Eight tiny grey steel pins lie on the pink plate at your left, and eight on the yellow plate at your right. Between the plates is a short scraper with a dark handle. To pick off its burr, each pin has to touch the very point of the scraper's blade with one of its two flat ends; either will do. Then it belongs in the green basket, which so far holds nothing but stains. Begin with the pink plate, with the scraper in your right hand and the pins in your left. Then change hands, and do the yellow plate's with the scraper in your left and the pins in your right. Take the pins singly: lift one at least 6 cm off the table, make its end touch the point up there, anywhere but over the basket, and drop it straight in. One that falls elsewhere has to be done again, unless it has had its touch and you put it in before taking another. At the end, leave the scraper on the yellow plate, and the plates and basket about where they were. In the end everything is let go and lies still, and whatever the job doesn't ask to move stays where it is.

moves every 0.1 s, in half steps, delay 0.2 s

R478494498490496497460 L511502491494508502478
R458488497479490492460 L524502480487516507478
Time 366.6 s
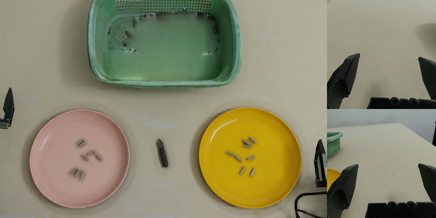C573 R582717306492490599599508509082e553702240 L412714331508513599599509491082e431702246

R414480503465478485465 L547506464477530512487
R388478509454472482484 L563504455469538514500
R372484502446470480494 L572504450467544515500
R370484500444470478500 L574504448465544515500
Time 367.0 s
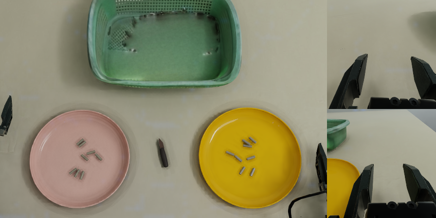C573 R574717304486507599599504514037e552704229 L416715327518524596597514479060e428701242

R373490496442472479500 L574506446465544515500
R375498490440474481500 L572506442463544515500
R376508484443478484500 L570508442463542515500
R380516479447484486500 L568508440463542515500
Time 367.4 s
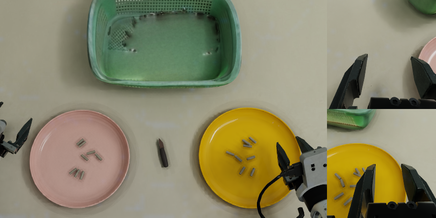C573 R552714305472541587595498532034e556700223 L428716318538545581585517450060e422695237

R384528477451494490500 L568510440463542515500
R388536475457500489500 L565510439461542515500
R389544473463508493500 L565510439461540515500
R389544473471510494500 L565510439461540517500
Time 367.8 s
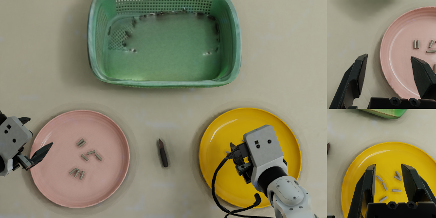C573 R531714304469564571592501539034e555701237 L441717308550565556566513426060e417688238

R382542475478516502500 L554510448467534513500
R382536483484520503500 L541510457473526510500
R409528489488520501500e448514508 L520508474484512505500
R429524492492516501500e468504507 L505504488492504503500
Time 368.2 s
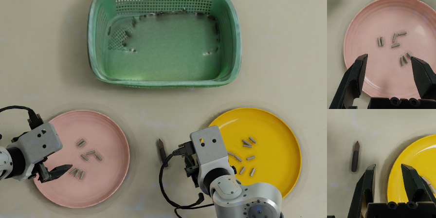C573 R511721301476575562595505531034e542706247 L452717299554579529545503411060e415682243

R462516497496510498500
R476504500 L496498502
R494500502 L496498504
R496496502 L496498504
